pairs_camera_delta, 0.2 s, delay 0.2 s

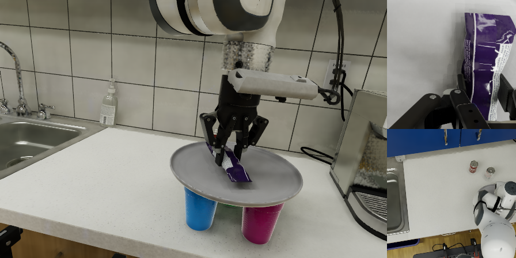R 69 60 451, -12 95 29, -94 -2 -33, 36. Camera 333, 9 -95 -30

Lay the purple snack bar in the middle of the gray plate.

position x=+15 y=+10 z=+12 rotation rx=+0.6 ry=-0.5 rz=-1.7 grip=-36
